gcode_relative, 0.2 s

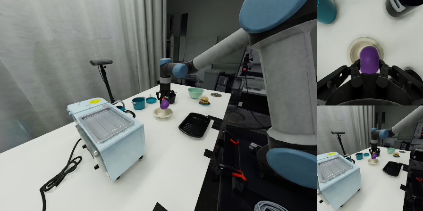R 634 -115 115, 0 0 -100, -70 -72 0, 49. Camera 298 508 469, 47 -74 -48, -85 -53 -2

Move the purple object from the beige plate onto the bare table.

G91 G1 X-0.7 Y-2.6 Z-0.3 A0.0 B0.0 C0.0 S9.4
